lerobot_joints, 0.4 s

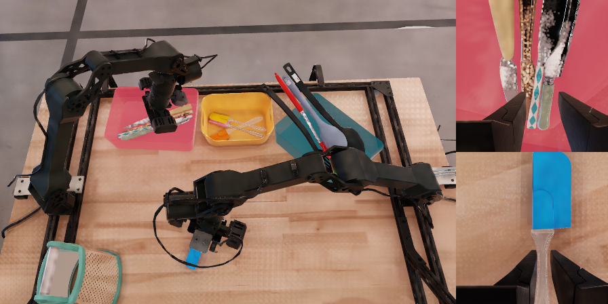R joints 7 148 128 -58 -9 -63, -93 79 32, -19 21 -96, 34 93 13, 9. L joints 43 128 95 -78 -11 20, 247 236 46, -11 38 -92, -94 -34 -3, 24. Camera -291 3 902, 45 1 -90, -2 -100 -2
{"right_j1.pos": 7.4, "right_j2.pos": 147.8, "right_j3.pos": 128.4, "right_j4.pos": -58.2, "right_j5.pos": -9.3, "right_j6.pos": -62.7, "right_grip.pos": 11, "left_j1.pos": 42.5, "left_j2.pos": 128.1, "left_j3.pos": 94.6, "left_j4.pos": -78.2, "left_j5.pos": -10.7, "left_j6.pos": 19.9, "left_grip.pos": 30}

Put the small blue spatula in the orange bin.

{"right_j1.pos": 2.0, "right_j2.pos": 133.0, "right_j3.pos": 119.2, "right_j4.pos": -57.7, "right_j5.pos": -9.5, "right_j6.pos": -59.7, "right_grip.pos": 2, "left_j1.pos": 41.8, "left_j2.pos": 115.4, "left_j3.pos": 92.8, "left_j4.pos": -80.6, "left_j5.pos": -10.9, "left_j6.pos": 20.0, "left_grip.pos": 31}
